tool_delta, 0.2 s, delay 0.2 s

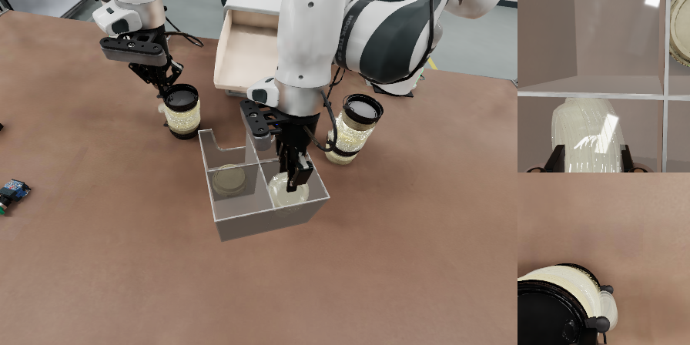R -216 431 559, 1 100 0, -100 1 7, 2. L 103 440 303, 6 97 -21, -24 22 94, 45. Camera 567, 7 81 58, 100 -9 0

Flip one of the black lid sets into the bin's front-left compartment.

R497501495500500500498 L498504497499500499515
